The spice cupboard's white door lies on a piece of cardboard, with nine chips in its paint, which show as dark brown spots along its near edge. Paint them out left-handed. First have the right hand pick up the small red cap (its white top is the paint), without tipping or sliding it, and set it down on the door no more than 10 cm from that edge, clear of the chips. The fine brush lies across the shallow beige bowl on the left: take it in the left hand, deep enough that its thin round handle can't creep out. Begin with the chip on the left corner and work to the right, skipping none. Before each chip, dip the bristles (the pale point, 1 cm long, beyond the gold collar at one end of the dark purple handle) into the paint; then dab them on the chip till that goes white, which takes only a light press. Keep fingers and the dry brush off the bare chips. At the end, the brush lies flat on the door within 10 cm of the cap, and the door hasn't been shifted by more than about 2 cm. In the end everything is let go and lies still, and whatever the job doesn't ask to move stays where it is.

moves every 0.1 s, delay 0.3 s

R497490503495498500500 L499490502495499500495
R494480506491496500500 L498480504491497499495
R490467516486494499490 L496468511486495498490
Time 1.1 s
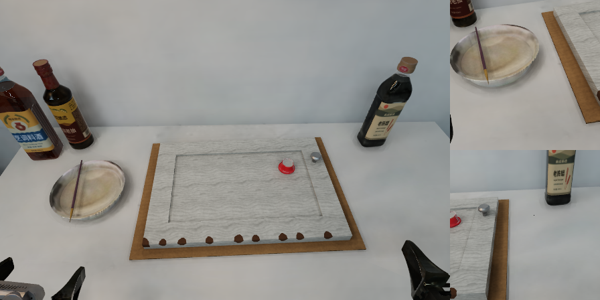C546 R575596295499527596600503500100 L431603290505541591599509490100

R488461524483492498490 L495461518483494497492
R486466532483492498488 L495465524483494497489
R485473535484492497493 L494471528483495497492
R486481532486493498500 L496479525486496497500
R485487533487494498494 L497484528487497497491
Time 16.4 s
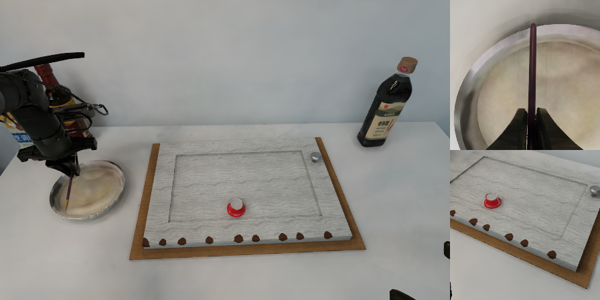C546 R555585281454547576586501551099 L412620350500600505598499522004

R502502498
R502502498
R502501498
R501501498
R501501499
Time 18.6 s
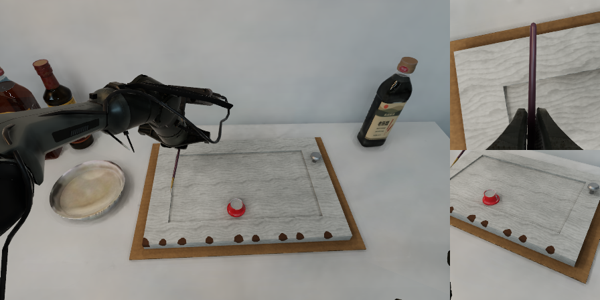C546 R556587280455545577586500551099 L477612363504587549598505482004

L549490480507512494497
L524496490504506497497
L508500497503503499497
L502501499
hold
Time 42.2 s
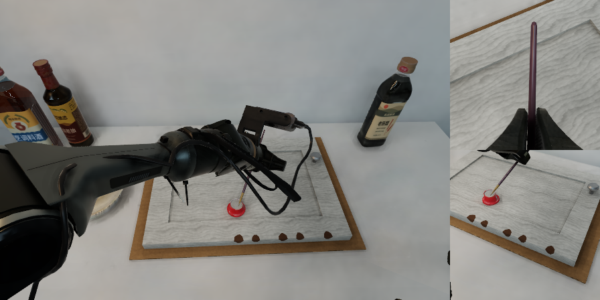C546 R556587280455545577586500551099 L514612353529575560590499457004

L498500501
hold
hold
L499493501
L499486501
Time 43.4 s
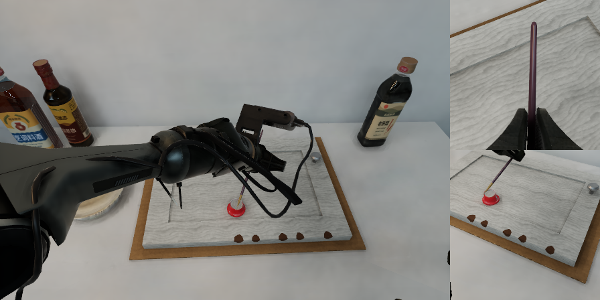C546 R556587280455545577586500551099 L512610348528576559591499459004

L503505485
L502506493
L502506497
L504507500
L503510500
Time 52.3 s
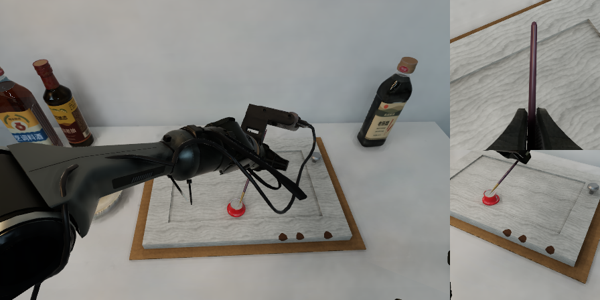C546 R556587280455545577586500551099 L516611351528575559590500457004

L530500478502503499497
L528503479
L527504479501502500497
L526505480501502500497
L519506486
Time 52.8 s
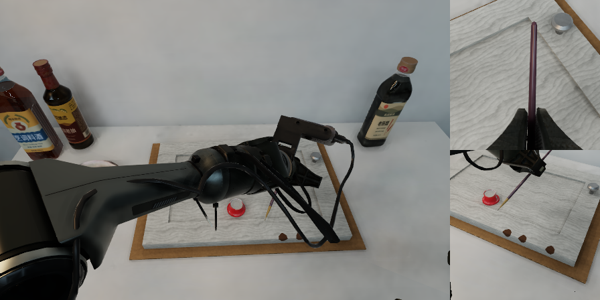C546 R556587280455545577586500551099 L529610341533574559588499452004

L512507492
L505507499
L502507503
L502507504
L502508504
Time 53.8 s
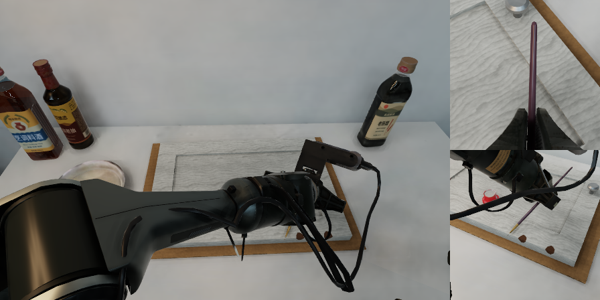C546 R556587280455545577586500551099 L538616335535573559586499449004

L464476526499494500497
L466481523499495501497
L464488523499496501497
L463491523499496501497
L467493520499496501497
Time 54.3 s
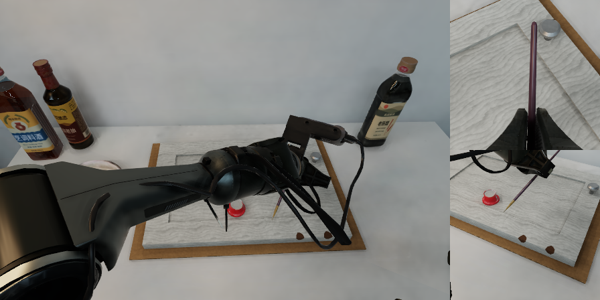C546 R556587280455545577586500551099 L530609343533573559588499452004

L471495519500497500497
L477497516500498499497
L482498513
L489496508
L495499504
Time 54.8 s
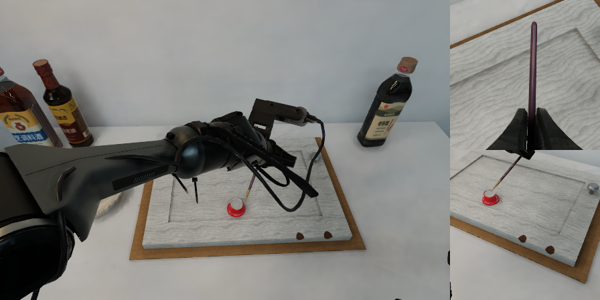C546 R556587280455545577586500551099 L516608352528575560590500457004

L499501501
L500502500
L500503500
L500504501
L500506501
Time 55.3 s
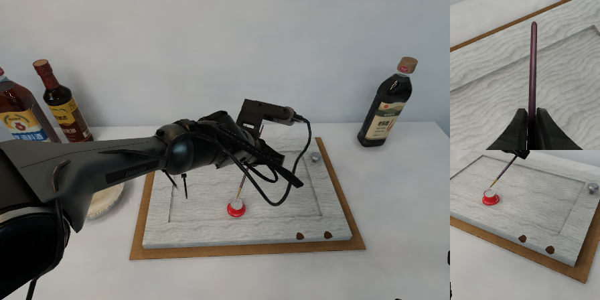C546 R556587280455545577586500551099 L513610354528575560590500457004

L500508501
L500507500
L500504500
hold
hold
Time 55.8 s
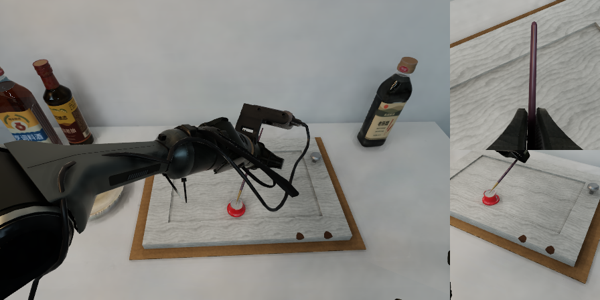C546 R556587280455545577586500551099 L513612354529575560591499458004

hold
L501492500
L501485500
L510483494
L520481489
L531482482501501498497
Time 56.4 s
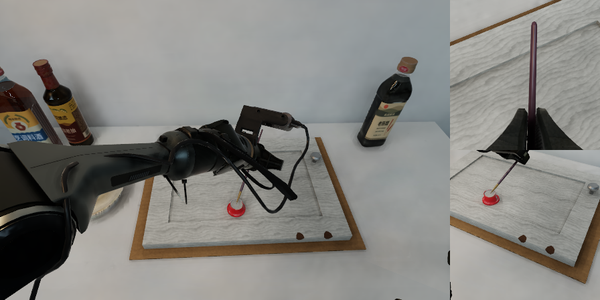C546 R556587280455545577586500551099 L513613354529575560591499458004

L537485479502502498497
L529490483
L528496483
L530499483501500500497
L525499486
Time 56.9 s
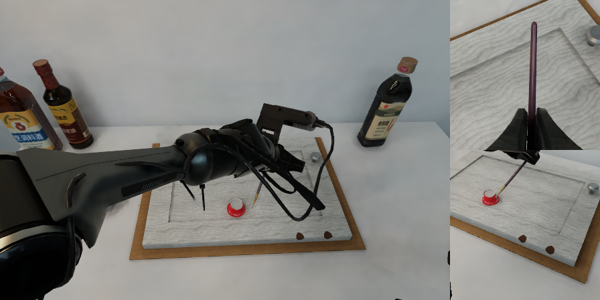C546 R556587280455545577586500551099 L523608348531574560589499455004

L528500484502501500497
L530502483502501500497
L526502485
L525503485501501500497
L525503486
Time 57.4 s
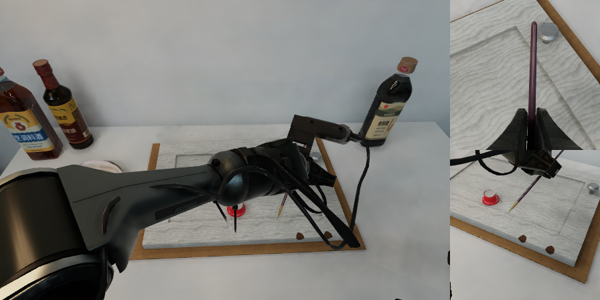C546 R556587280455545577586500551099 L535609342532573560589499454004

L519505490501500499497
L512507493
L505508499
L502509502
L501509503
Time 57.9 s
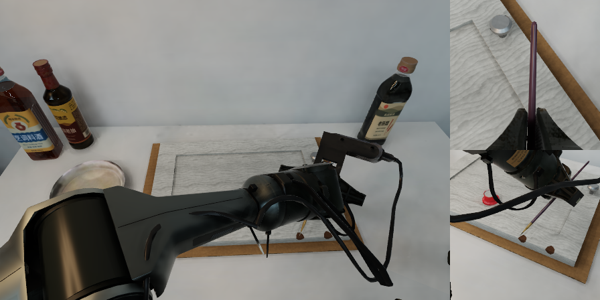C546 R556587280455545577586500551099 L545613335534572560588499452004

L501510503
L500497506
L498485509
L489478513
L478473516500498501497
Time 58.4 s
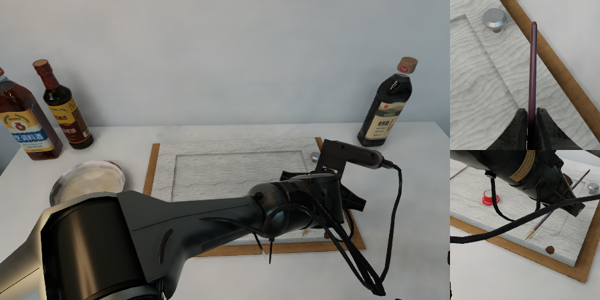C546 R556587280455545577586500551099 L546616335535571561588498452004

L467474520499497501497
L461478521499496501497
L466485517499497501497
L466490517499497501497
L464490518
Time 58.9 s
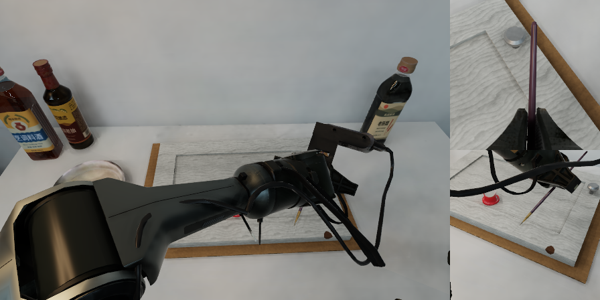C546 R556587280455545577586500551099 L541609340534572561588499452004

L471490515499499500497
L469491517499498499497
L467493518
L471494515499498499497
L474496514
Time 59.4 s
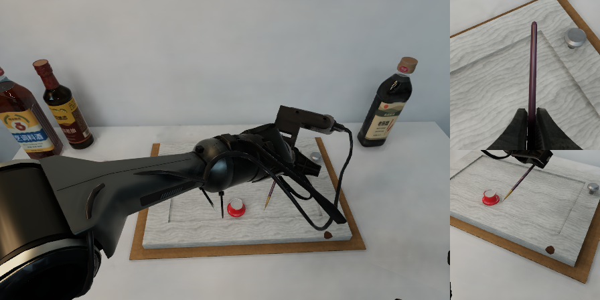C546 R556587280455545577586500551099 L526607347530574561590501456004

L478497512
L481498510500499499497
L488497506
L495499503
L499501501
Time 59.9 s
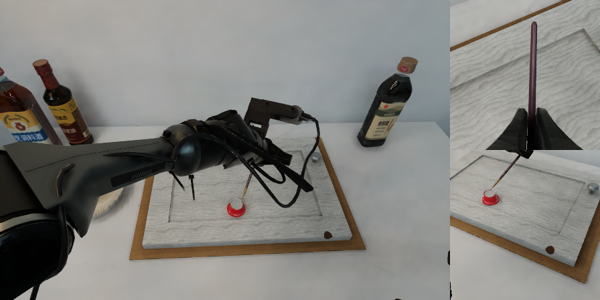C546 R556587280455545577586500551099 L515609353528575560591500458004

L501502500
L501504501
L501505501
L500507501
L500509500
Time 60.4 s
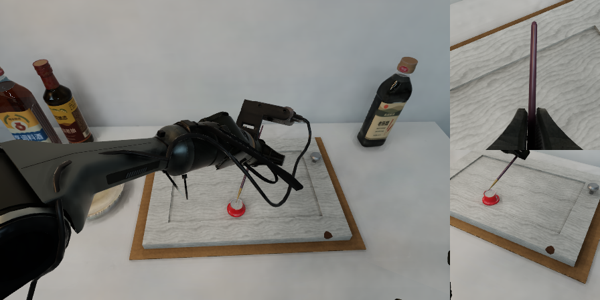C546 R556587280455545577586500551099 L513610354528575560591499458004

L500507500
L500504500
hold
hold
hold
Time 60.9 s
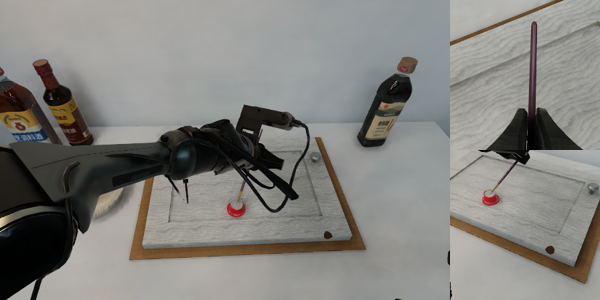C546 R556587280455545577586500551099 L513613354528575560591499459004

L501492500
L501485500
L511482495501501500497
L521480491
L533481486502502498497
L539484483503502498497
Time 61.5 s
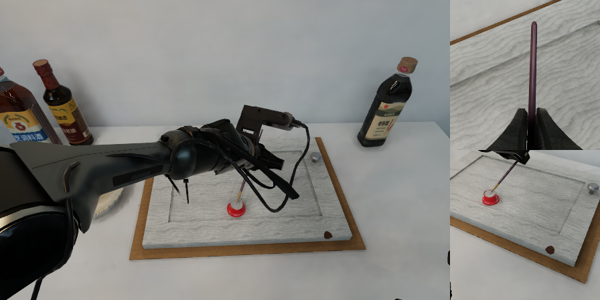C546 R556587280455545577586500551099 L513613354528575560591500458004

L535490485503502499497
L534495485502502499497
L535496486502501499497
L532496487502501499497
L534496486502501499497
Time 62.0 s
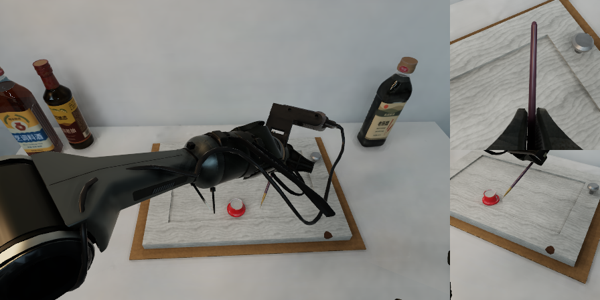C546 R556587280455545577586500551099 L527608348532572561589499455004

L535497485503501499497
L532497486
L533498486502501499497
L535499485502501499497
L532499487502501499497
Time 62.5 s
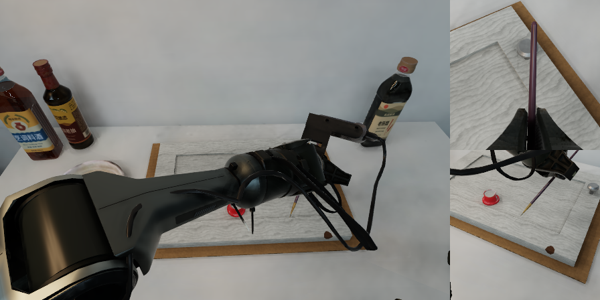C546 R556587280455545577586500551099 L542608342535570562588499452004

L530501487503501500497
L528502488503501500497
L520504492
L512506495
L504507499
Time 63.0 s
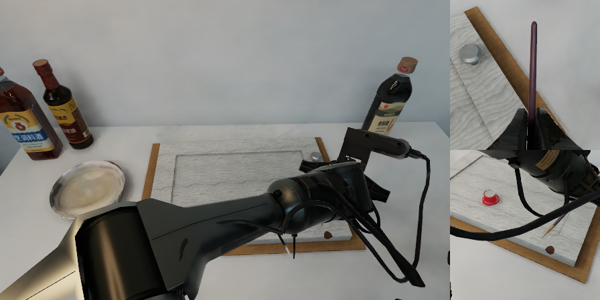C546 R556587280455545577586500551099 L556610336538568563586499449004

L500508503
L500508504
L501508504
L500495507
L498482509
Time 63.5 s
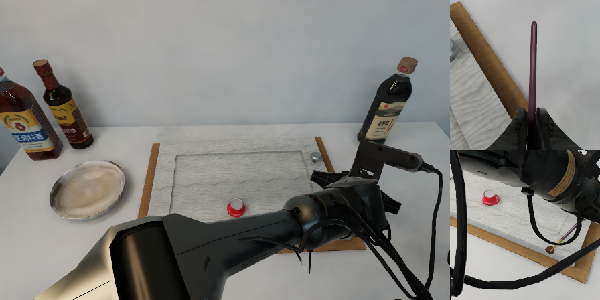C546 R556587280455545577586500551099 L560614334538567564586500449004

L489473514
L478467517
L466476518496501503497
L458487516492504507497
L469495511492504506497
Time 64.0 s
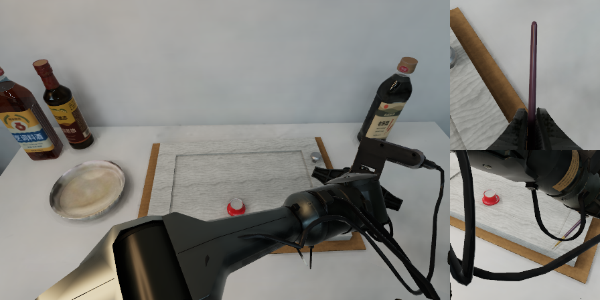C546 R556587280455545577586500551099 L560611336539567563585500448004

L469501507492505506497
L465504505491505507497
L463504504491506508497
L460504505491506507497
L457505504490506508497
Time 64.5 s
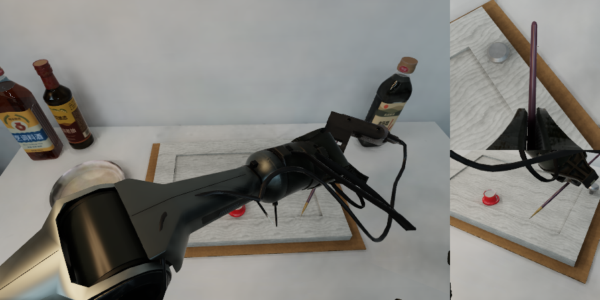C546 R556587280455545577586500551099 L546609342536575555583502444004

L460505503490505507497
L460505502490506508497
L459506502490506508497
L460506501490506507497
L458506500490506507497
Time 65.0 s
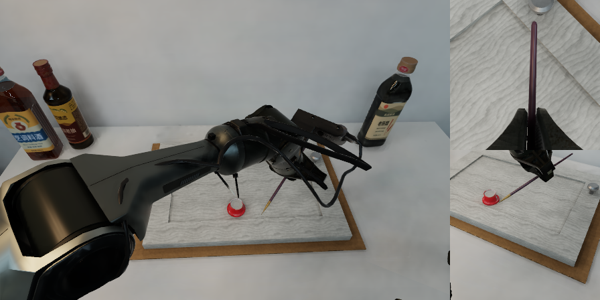C546 R556587280455545577586500551099 L530613344530586542578503438004

L458506499490507507497
L459506499490507507497
L461508498489507508497
L465510497488507509497
L476507496490506507497
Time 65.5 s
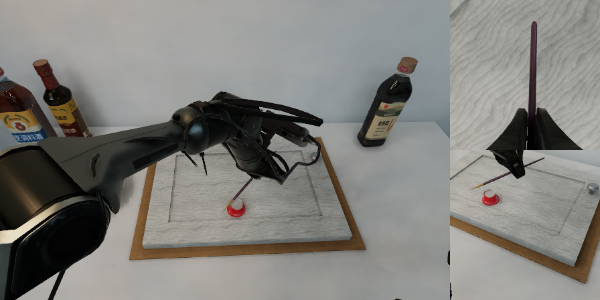C546 R556587280455545577586500551099 L513618345523593527573502431004

L483510497494504503497
L488511499497502500497
L490512499
L493507500
L496506501
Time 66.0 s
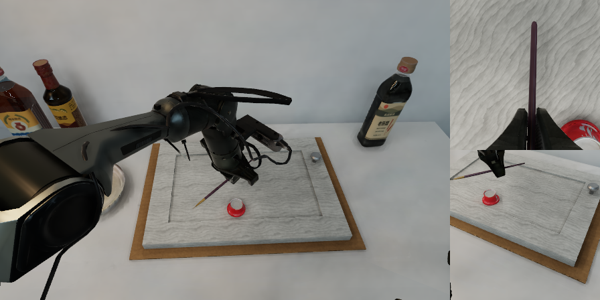C546 R556587280455545577586500551099 L501622345515598515568501427004

L499505501
L501506500
L501507499
L500509499
L500509499
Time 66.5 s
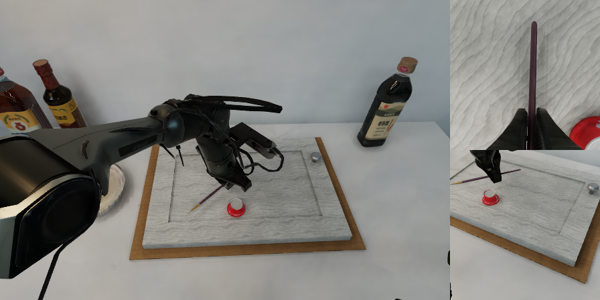C546 R556587280455545577586500551099 L499626345515598515567501426004

L500507499
L500503499
L501501499
hold
hold
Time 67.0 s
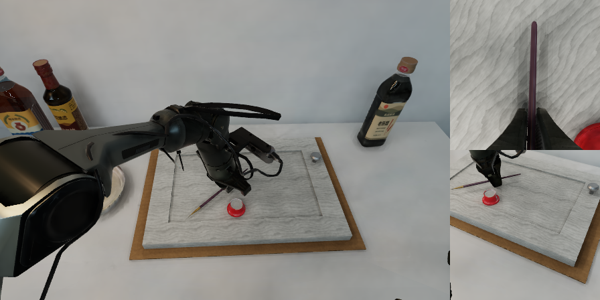C546 R556587280455545577586500551099 L499629345515598515567501426004

L501500500499500499517
L500500500499500499517
L500500500499500500511
hold
hold
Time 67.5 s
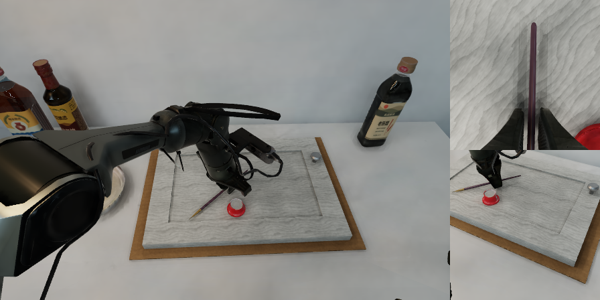C546 R556587280455545577586500551099 L499629345516598514567500426013

hold
L500491500
L500485500
L497472496500500500507
L494460492501500500506
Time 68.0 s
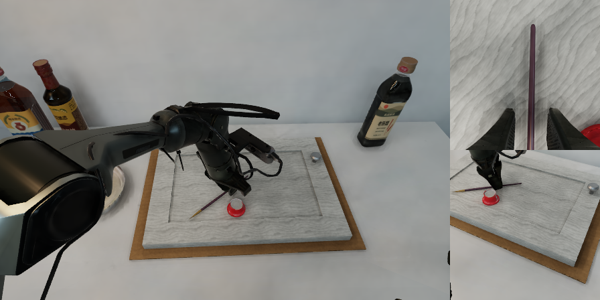C546 R556587280455545577586500551099 L499629345516598513567499426019

L487448484502499499517
L482443478502499499515
L484461482501499500507
L489482489
L494496496
